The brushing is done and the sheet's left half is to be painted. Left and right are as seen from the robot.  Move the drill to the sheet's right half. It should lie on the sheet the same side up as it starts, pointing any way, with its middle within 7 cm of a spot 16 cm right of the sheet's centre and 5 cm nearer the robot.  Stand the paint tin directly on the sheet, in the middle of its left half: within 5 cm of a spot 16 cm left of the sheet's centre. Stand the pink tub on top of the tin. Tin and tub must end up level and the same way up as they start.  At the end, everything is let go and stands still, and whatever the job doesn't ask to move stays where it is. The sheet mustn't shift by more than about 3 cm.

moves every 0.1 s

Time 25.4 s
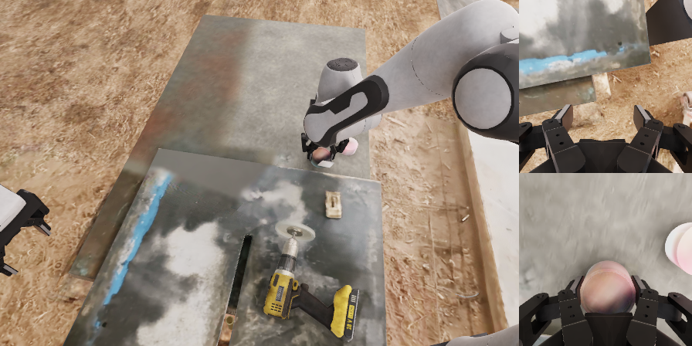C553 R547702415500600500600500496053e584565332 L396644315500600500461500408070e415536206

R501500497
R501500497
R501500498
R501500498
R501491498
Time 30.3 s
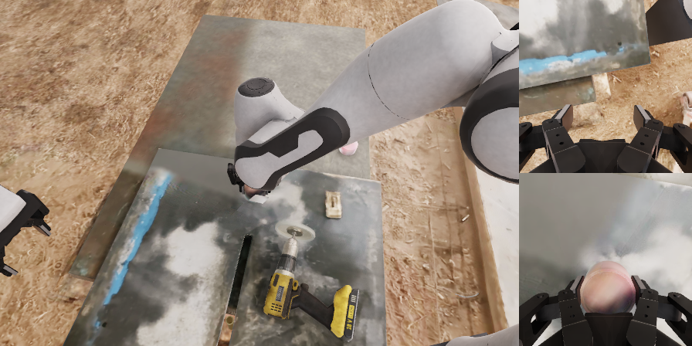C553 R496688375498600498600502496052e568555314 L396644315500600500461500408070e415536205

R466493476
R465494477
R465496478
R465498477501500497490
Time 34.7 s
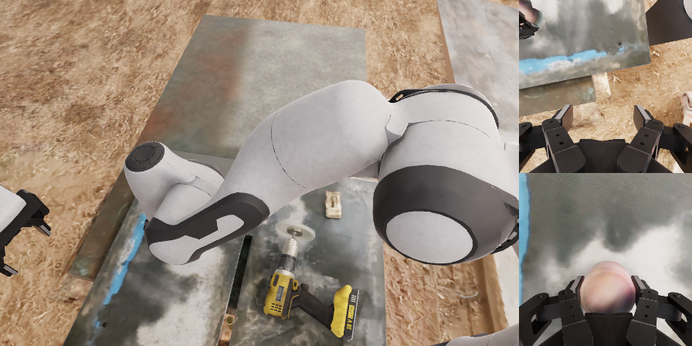C553 R451696343500600500600500497056e546572306 L396644315500600500461500408070e415536205

R501499499500500500524
R501499499500500500516
R501499499500500500507
hold
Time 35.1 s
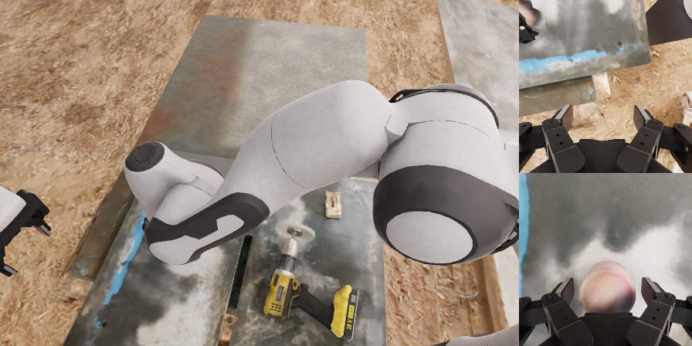C553 R451695343500600500600500497076e546571306 L396644315500600500461500408070e415536205

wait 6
R501489500
R502478500
R513464507
R524454514
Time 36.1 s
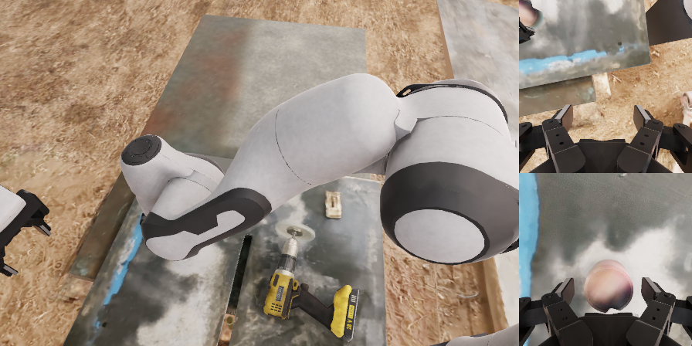C553 R452690344500600501600500496076e548568305 L396644315500600500461500408070e415536205

R536462520
R545475524
R549488523
R549498522497498500500
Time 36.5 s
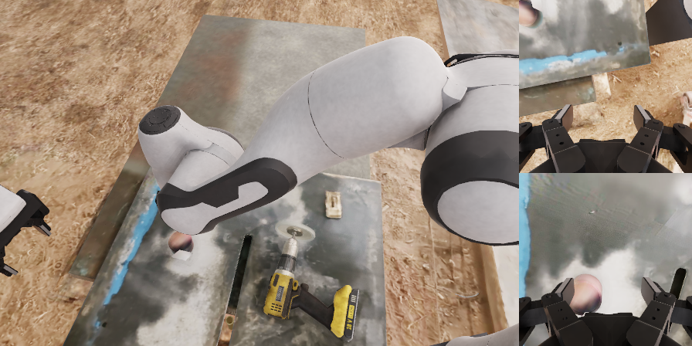C553 R463681352502600502600498495076e555560306 L396644315500600500461500408070e415536205

R546502521497498501500
R542503520498498502500
R540502520498498503500
R539501521498498504500
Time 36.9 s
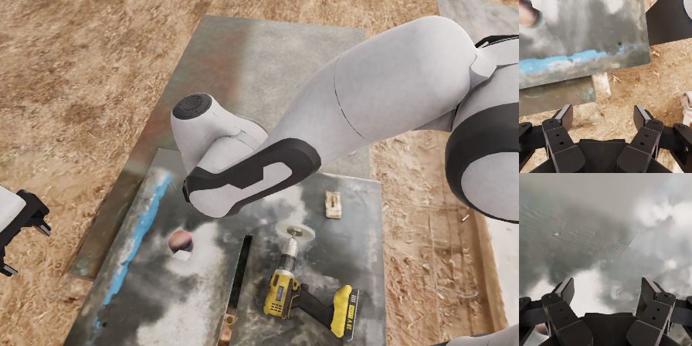C553 R477682360504600501600496494076e561556308 L396644315500600500461500408070e415536205

R539501522498498504500
R539501523498498504500
R539501523499498504500
R539501523499498504500
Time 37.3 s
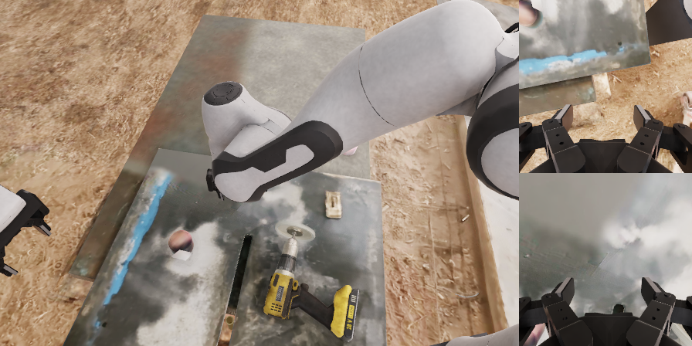C553 R488682367504600500600496495076e566554310 L396644315500600500461500408070e415536205

R539501523499498504500
R538501523499498504500
R538501524499498505500
R538501524499499505500
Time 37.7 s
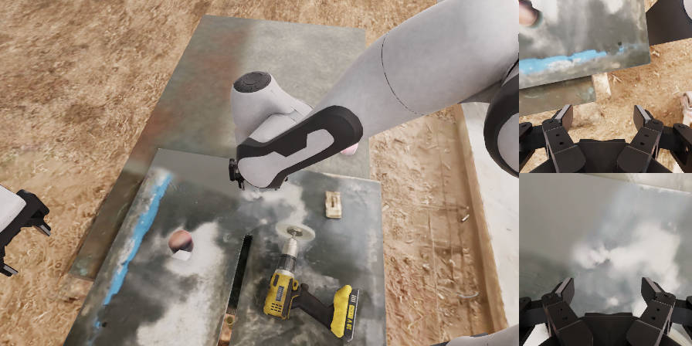C553 R502682375504600500600496495076e572551311 L396644315500600500461500408070e415536205

R538501524499499504500
R537501524500498504500
R536501525500498504500
R536501525500498504500
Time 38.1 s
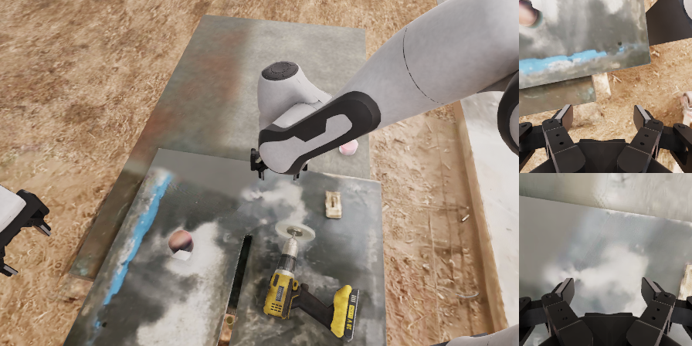C553 R514682383504600500600496495076e577550313 L396644315500600500461500408070e415536205

R536502525500498504500
R537502525500498505500
R537502526500499505500
R537502525500499504500
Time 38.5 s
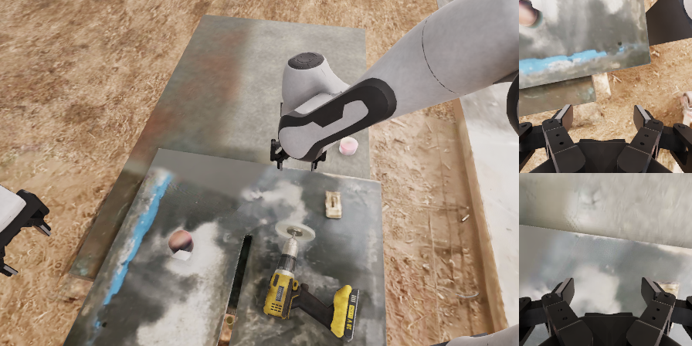C553 R527683391504600499600496495076e581549315 L396644315500600500461500408070e415536205

R536502526500498504500
R536502526500498504500
R535502526500498504500
R535502527500498504500
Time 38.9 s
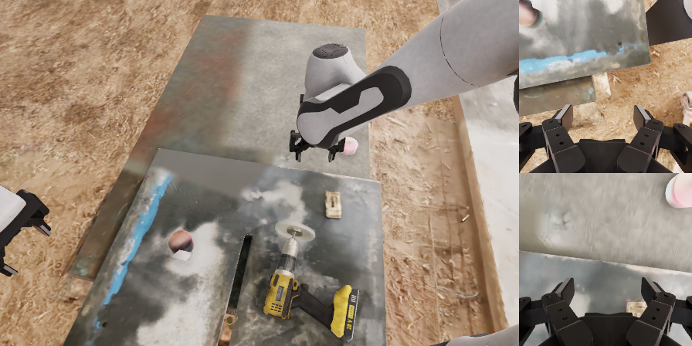C553 R540683398504600499600496495076e585549317 L396644315500600500461500408070e415536205

R535502528501498504500
R534502529501498504500
R533503531501499504500
R531503531501499504500
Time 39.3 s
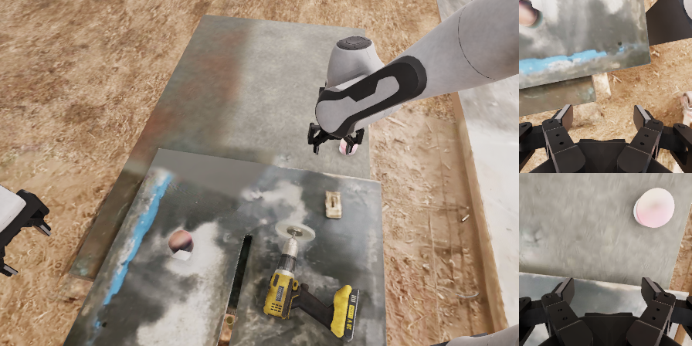C553 R552682405504600499600496495076e589549319 L396644315500600500461500408070e415536205

R527504530501498504500
R520505527500498504500
R515506524500498504500
R510508521500498504500
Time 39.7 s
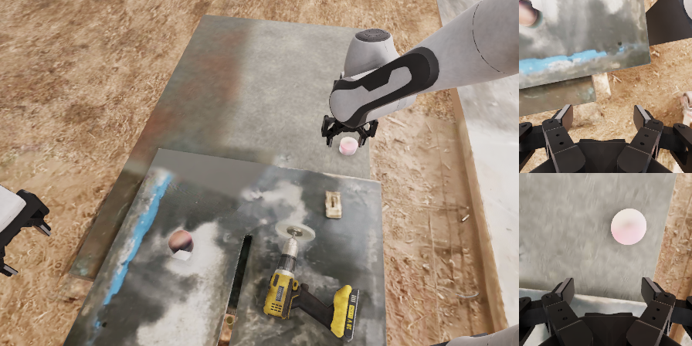C553 R561682410503600500600497495076e592550321 L396644315500600500461500408070e415536205

R508508519500498504500
R506508517500499503500
R505508516500499503500
R504507515499499503500
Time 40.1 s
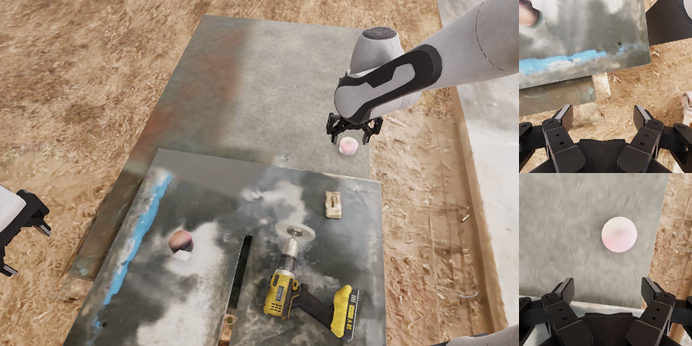C553 R565682413503600500600497495076e594550322 L396644315500600500461500408070e415536205

R502507514499498503500
R503507514499498503500
R503507513499498503500
R502507512499498503500
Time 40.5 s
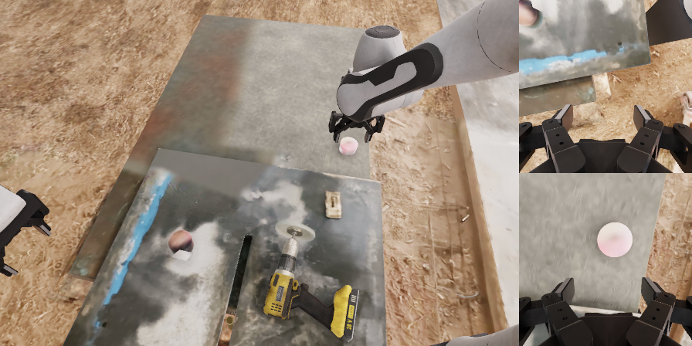C553 R566682414503600500600497495076e594551322 L396644315500600500461500408070e415536205

R501507511499499503500
R499507509499499503500
R498507508499499503500
R497506508499498503500
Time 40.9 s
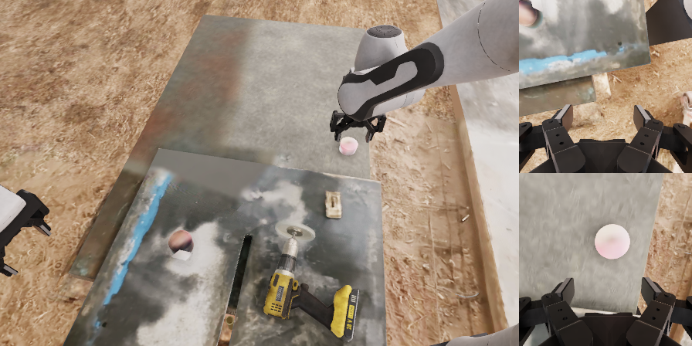C553 R567682415503600500600497495076e594551323 L396644315500600500461500408070e415536205

R497506508499498503500
R498506507
R499505505
R499503503
